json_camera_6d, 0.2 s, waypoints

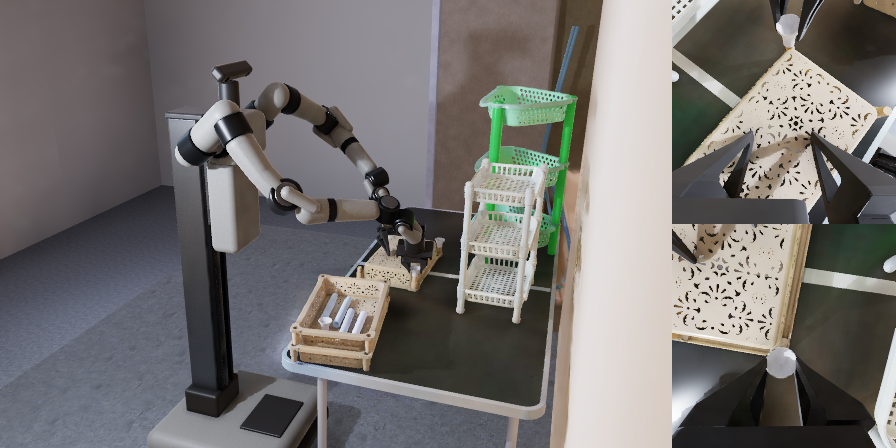R 234 135 1895, 9 74 66, 98 6 -21, 30. L 201 85 2035, 18 95 -26, -96 11 -26, 71. Camera 842, 0 -94 -34
{"right": {"position": [0.234, 0.135, 1.895], "rotation": [0.198, -0.668, 0.717, 0.976, 0.064, -0.210], "gripper": 0.030}, "left": {"position": [0.201, 0.085, 2.035], "rotation": [0.221, -0.293, -0.930, -0.958, 0.112, -0.263], "gripper": 0.071}}

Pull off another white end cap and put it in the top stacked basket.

{"right": {"position": [0.227, 0.105, 1.874], "rotation": [0.195, -0.660, 0.726, 0.978, 0.070, -0.198], "gripper": 0.000}, "left": {"position": [0.207, 0.064, 2.032], "rotation": [0.237, -0.271, -0.933, -0.956, 0.105, -0.273], "gripper": 0.071}}
